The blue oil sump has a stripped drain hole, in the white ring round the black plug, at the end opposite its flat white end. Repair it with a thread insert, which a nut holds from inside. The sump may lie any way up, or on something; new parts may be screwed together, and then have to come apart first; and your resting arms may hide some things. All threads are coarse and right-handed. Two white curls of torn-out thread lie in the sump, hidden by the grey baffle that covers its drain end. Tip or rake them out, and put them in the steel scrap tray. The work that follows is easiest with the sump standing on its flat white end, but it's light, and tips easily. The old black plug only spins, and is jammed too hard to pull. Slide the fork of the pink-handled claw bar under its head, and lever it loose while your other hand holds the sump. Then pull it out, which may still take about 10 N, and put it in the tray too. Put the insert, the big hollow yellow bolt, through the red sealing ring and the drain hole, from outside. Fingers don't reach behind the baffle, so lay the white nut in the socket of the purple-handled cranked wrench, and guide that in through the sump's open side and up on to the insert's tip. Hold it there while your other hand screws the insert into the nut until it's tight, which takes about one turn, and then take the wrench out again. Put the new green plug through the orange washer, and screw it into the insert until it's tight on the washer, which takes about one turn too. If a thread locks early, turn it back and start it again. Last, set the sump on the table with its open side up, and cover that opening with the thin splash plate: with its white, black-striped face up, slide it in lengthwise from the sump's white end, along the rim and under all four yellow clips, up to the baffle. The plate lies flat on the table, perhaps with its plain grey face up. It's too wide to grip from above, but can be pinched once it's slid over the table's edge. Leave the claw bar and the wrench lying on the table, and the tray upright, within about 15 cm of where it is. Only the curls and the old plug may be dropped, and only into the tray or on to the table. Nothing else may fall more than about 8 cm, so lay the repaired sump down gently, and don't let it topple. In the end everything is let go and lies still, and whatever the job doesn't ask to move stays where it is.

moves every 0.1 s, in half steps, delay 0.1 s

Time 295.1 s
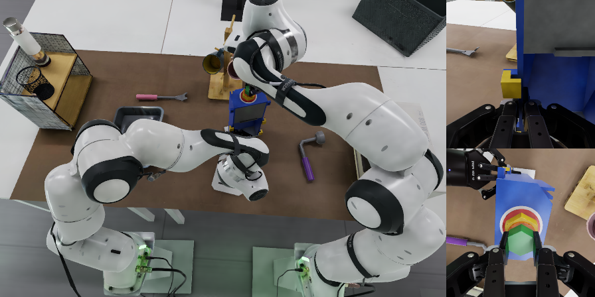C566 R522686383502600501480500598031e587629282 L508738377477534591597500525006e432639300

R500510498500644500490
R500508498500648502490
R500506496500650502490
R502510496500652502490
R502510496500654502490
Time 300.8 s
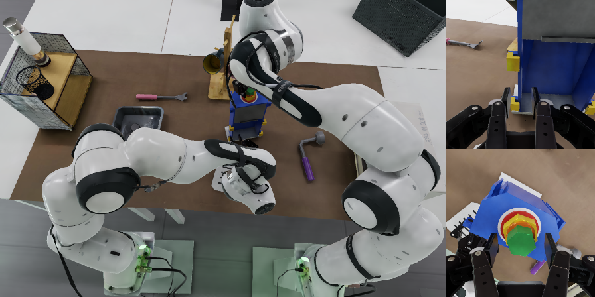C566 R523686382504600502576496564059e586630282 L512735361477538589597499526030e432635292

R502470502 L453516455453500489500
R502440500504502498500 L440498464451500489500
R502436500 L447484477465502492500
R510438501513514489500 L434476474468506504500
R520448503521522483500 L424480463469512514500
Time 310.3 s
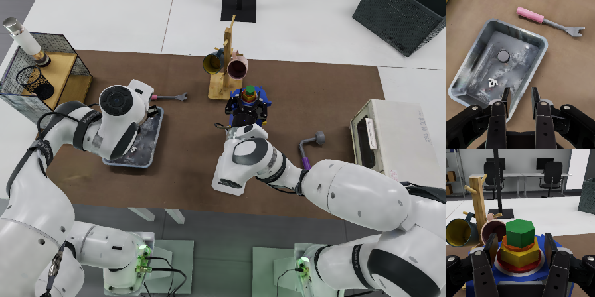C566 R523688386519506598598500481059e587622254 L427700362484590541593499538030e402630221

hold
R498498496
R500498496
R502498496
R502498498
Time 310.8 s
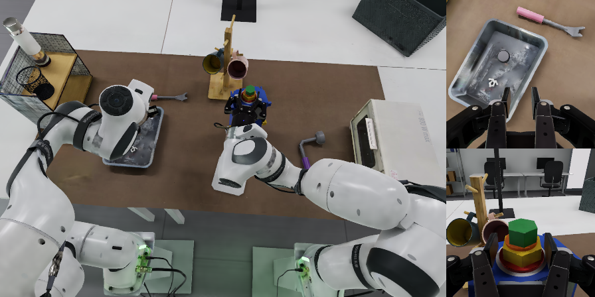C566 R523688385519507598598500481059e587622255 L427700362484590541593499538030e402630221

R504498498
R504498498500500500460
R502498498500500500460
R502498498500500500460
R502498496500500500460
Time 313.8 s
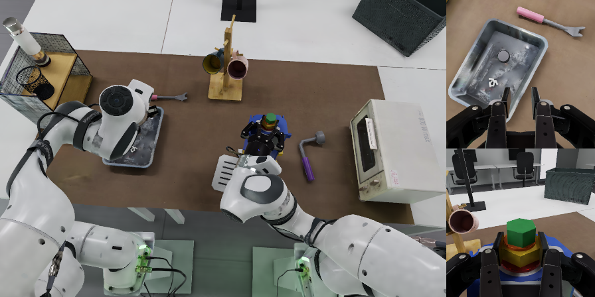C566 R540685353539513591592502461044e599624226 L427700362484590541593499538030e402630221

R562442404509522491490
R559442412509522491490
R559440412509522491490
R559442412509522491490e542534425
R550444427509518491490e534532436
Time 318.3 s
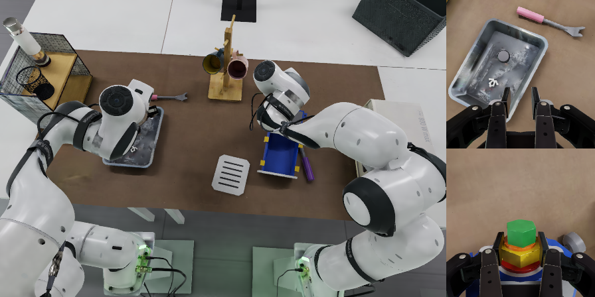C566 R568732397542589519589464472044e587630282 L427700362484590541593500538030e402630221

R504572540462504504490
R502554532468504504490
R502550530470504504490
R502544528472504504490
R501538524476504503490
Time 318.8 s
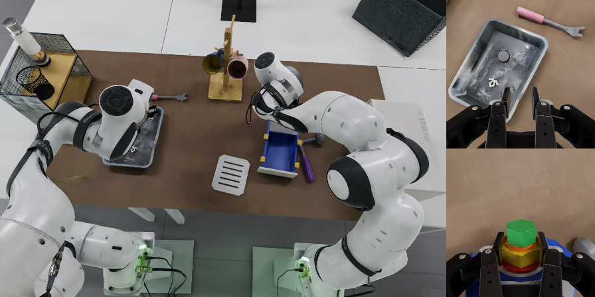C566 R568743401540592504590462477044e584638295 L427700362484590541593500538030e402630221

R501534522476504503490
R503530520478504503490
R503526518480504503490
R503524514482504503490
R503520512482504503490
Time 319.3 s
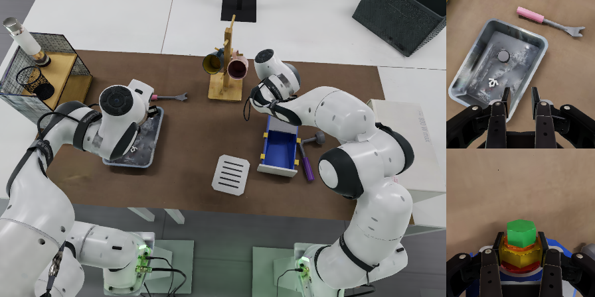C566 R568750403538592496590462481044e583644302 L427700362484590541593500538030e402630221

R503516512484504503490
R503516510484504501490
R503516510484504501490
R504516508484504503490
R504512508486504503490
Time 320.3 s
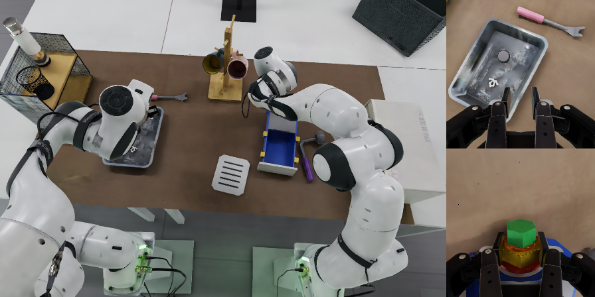C566 R568753405538592490591461483044e582649307 L427700362484590541593500538030e402630221

R504506502492502500490
R504506502
R504506504
R504506504
R504506502
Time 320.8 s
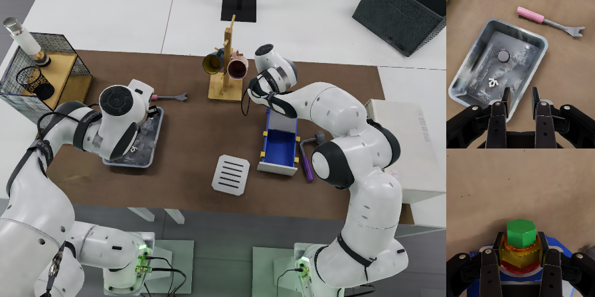C566 R568753405537592486591461484044e583651309 L427700362484590541593500538030e402630221

R504506502
R504506500
R504506500
R504506500502500500532
R504506500502500500532
R504506500502500500532
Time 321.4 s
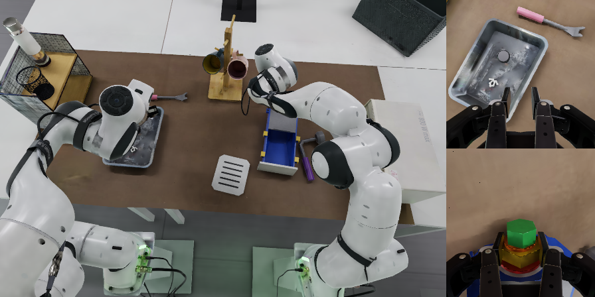C566 R569754405537592485591461484051e583651309 L427700362484590541593500538030e402630221

R502504500502500500524
R496500500502498500515
R492494500502498500505
R494494498
R494494496
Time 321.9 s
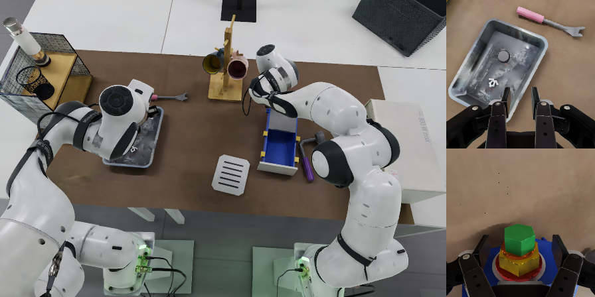C566 R569755406537592485591461484076e583652309 L427700362484590541593500538030e402630221

R496494496
R500494496
R502494496
R504494498
R504496496
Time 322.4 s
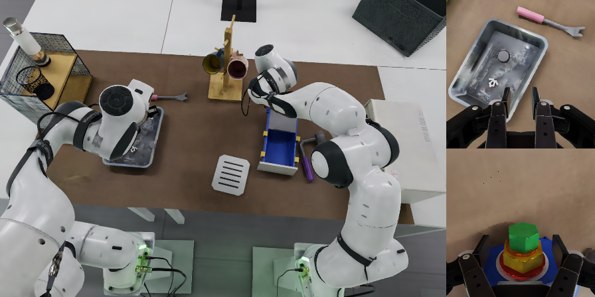C566 R568754406537592486591461484076e583651309 L427700362484590541593500538030e402630221

R494466500
R482438503
R470400500502502500500
R460374496
R446364475506500504500
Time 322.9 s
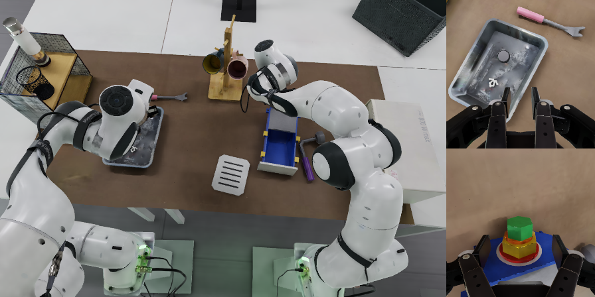C566 R566744407537592489591462483076e582648306 L427700362484590541593500538030e402630221

R439366458510500505500
R432406438515500509500
R431444420515502509500
R431478412517502511500
R450500431513504509500
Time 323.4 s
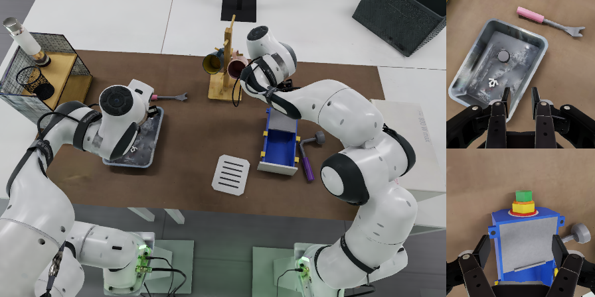C566 R553725399534594499593467483076e583639295 L427700362484590541593500538030e402630221

R450512433515504511500
R448520433517504513500
R438524430519502515500
R450518439515502511500
R450518437515502511500
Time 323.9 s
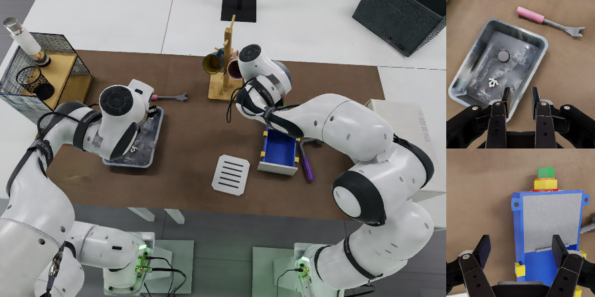C566 R542728389528595510595474481076e584631284 L427700362484590541593500538030e402630221

R448520439517502511500
R440524436521502513500
R453520449517502509500
R455524449517502509500
R453528449519502509500
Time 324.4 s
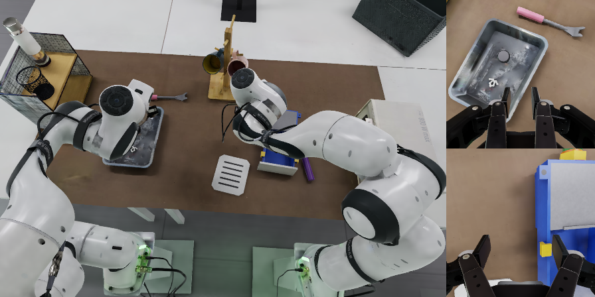C566 R532732378522596519596482480076e584627276 L427700362484590541593500538030e402630221

R445536447521502511500
R457528457515502509500
R455530455515502509500
R453532457517502511500
R445540451519502511500
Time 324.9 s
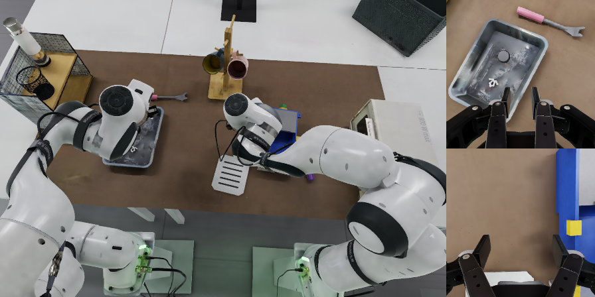C566 R523739370517594529597489480076e584626271 L427700362484590541593500538030e402630221

R456532461515502509500
R453536459515502509500
R456534465515504509500
R456536467515504509500
R458534470513504509500
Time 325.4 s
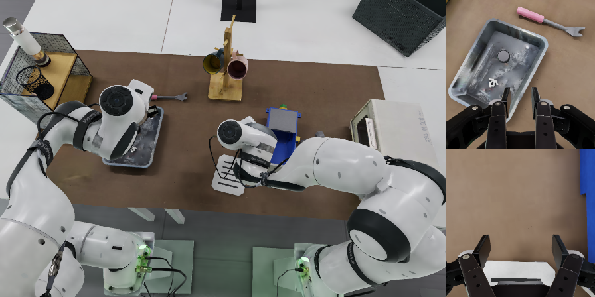C566 R515747361512592538598495480076e583626270 L427700362484590541593500538030e402630221

R465536482508502508500
R474536494504504508500
R480536501502504506500
R482532507502504506500
R483530509
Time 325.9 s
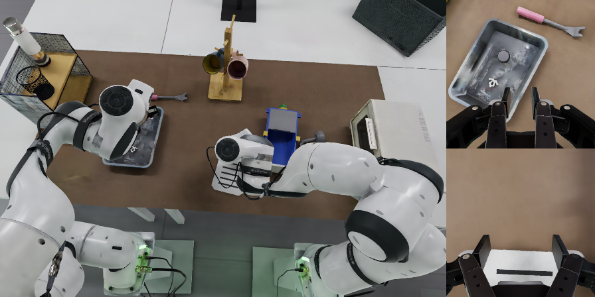C566 R513752357510590542598498480076e582626271 L427700362484590541593500538030e402630221

R483526509
R483526509
R483524509
R485520511
R485516511
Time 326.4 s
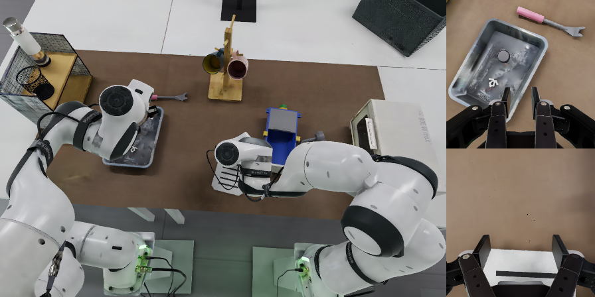C566 R512756356510590542598499481076e581627273 L427700362484590541593500538030e402630221

R485510513
R485506513
R485506515
R485504515
R487504515
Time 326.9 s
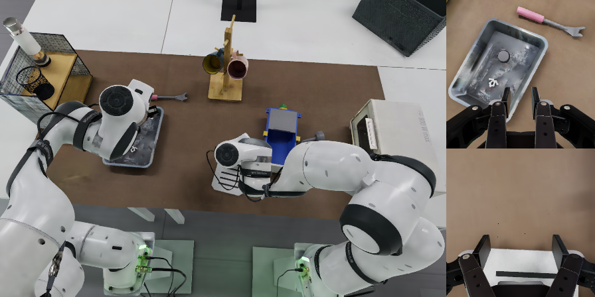C566 R512757356509590542598499480076e580628274 L427700362484590541593500538030e402630221

R489504513
R491504509
R494502504
hold
hold
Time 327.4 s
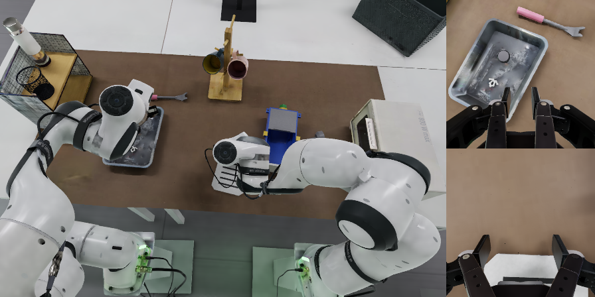C566 R510758358509590542598500479076e579628275 L427700362484590541593500538030e402630221

R504496498
R504496498
R504498498
R504498498
R504498498
R504498498
R504498498
R504498498
R504498498
R504498498
R504498498
R504498498
R504498498
R504498498
R504498498
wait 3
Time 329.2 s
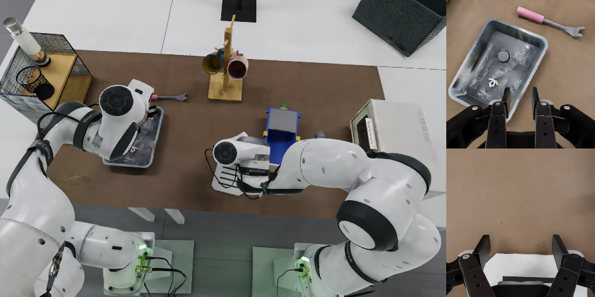C566 R510757358509590542598500479076e579628275 L427700362484590541593500538030e402630221

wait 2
R506504500
R512506499500504500500
R516510499
R520510501502506500500
R520510499
R518510499502504500500
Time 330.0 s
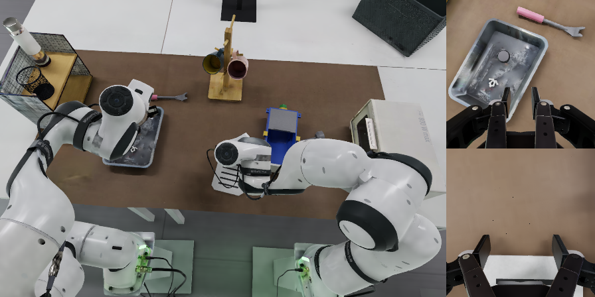C566 R513759357511590542597500477076e580628275 L427700362484590541593500538030e402630221

R512508499
R506508500
R500508500
R498508500
R496510500
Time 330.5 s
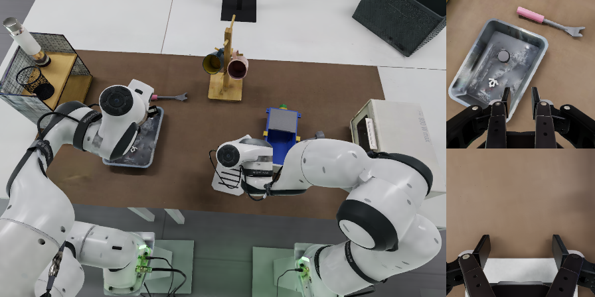C566 R515760357512590543597499475076e580628275 L427700362484590541593500538030e402630221

R496510500
R494512498
R494512494
R491514489
R489514483
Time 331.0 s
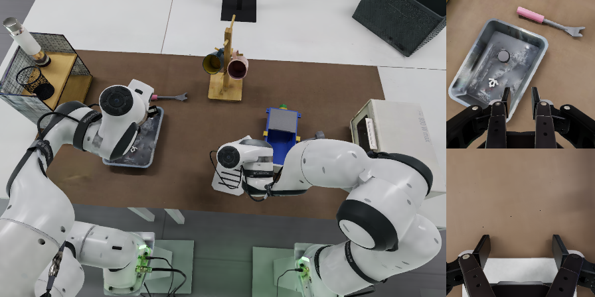C566 R516761357512589543597499475076e580628275 L427700362484590541593500538030e402630221

R486512473
R486508467
R487508459
R489508455
R489508453
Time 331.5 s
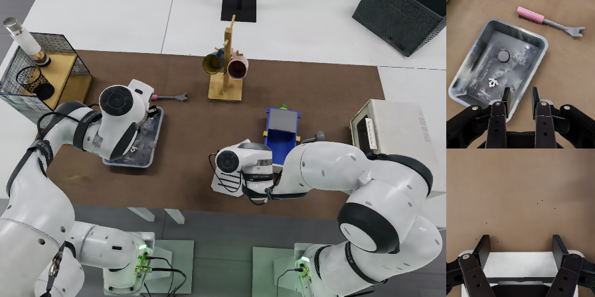C566 R514761352512589543597499475076e580628273 L427700362484590541593500538030e402630221

R491508450
R491508450
R493508450
R493508450
R493508450
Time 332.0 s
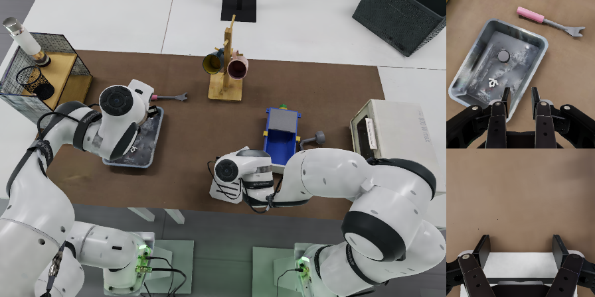C566 R513761345511589544597500476076e580627270 L427700362484590541593500538030e402630221

R493508450
R495508450
R495508450
R497508448
R497508448
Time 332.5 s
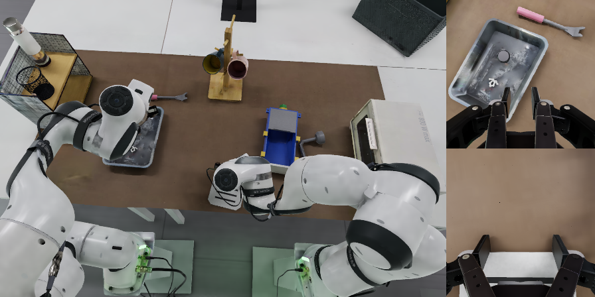C566 R512761339510589544597501477076e581626267 L427700362484590541593500538030e402630221

R497508448
R497508448496504498500
R497508452494504498500
R497508456494504498500
R498508466494504498500
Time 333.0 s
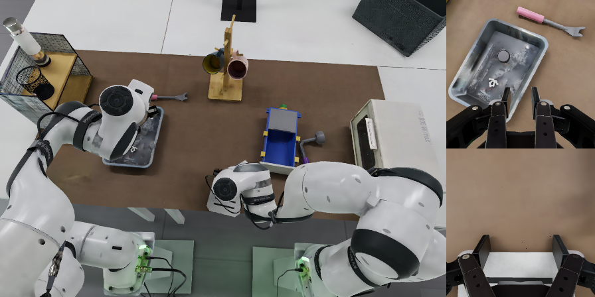C566 R511761333510589545597500477076e581625264 L427700362484590541593500538030e402630221

R500508470496504498500
R500508468496504500500
R498508466496504500500
R498508464496504500500
R498508470494504498500
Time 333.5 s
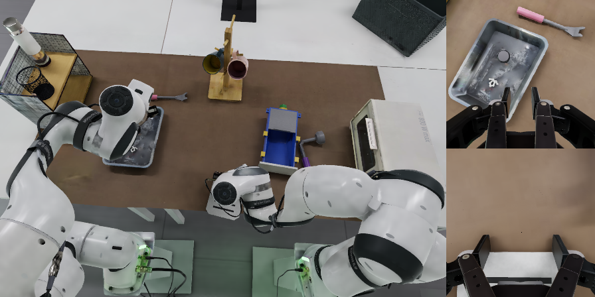C566 R511761330510589545597501477076e582624263 L427700362484590541593500538030e402630221

R499508476494504498500
R499508480494504498500
R499508482496504498500
R499508484496504498500
R499508484496504498500
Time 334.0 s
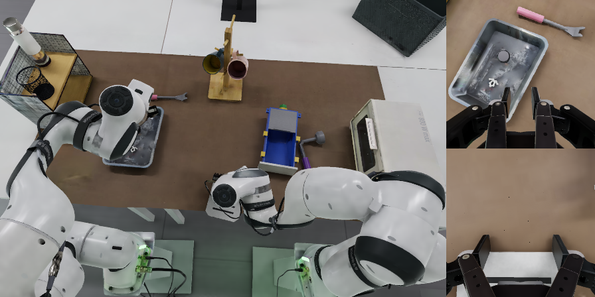C566 R511761329510589545597500477076e582624262 L427700362484590541593500538030e402630221

R499508486
R497508488
R498506492
R498506496
R500506498
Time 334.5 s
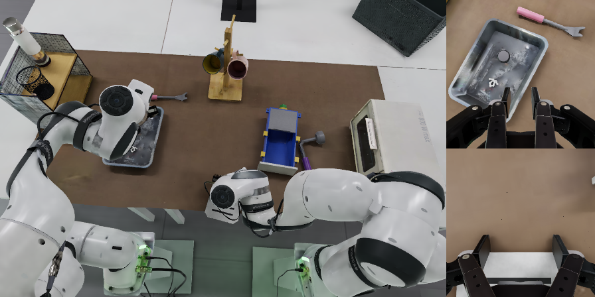C566 R511761327511589543597500475076e582624262 L427700362484590541593500538030e402630221

R500506498
R500506498
R500474502
R500440506
R494412494503490488500
R489386485513480475500
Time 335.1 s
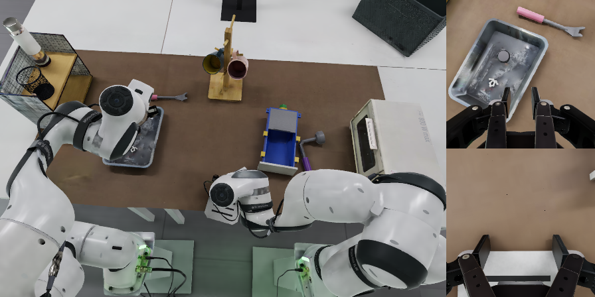C566 R511759326513590541597498474076e583624259 L427700362484590541593500538030e402630221

R480384469520472465500
R475392459522470461500
R473404456522468459500
R474414460521468457500
R472418464519468455500
